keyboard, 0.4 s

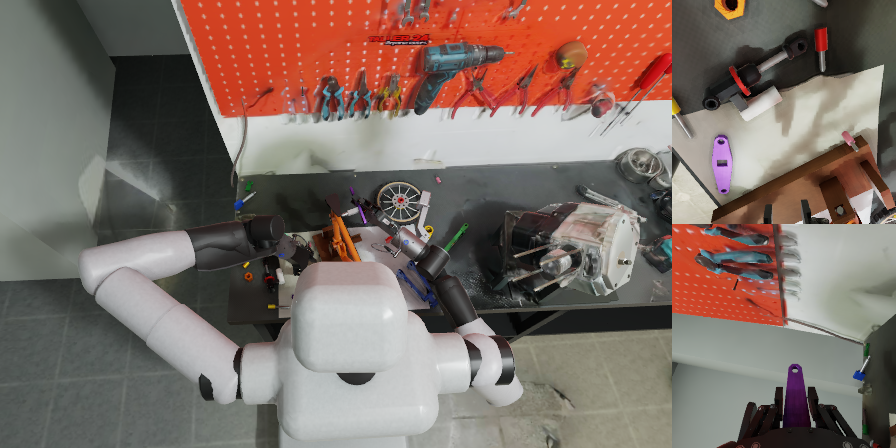R 60 943 576, -77 -14 62, -5 98 17, 25. L -62 1067 438, 41 91 4, 14 -11 98, 30. Camera 1152, 1 88 47, 100 -1 0

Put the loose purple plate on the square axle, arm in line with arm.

R> x25 L> d9 f12 s32 e3 j8
